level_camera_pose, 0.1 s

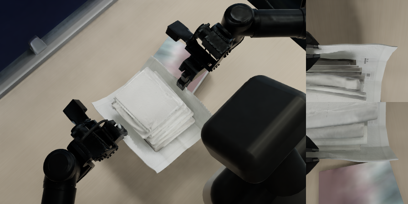R 95 1026 335, -30 92 -27, 67 40 62, 9. L -96 1025 176, 28 93 25, 68 -38 63, 9. Camera 1209, 0 97 26, 100 0 0
R524757334470592473567540562009 L476756294528593525568462563009

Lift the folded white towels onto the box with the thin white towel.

R528757347472592472564539566000 L484756304528592528565461565000
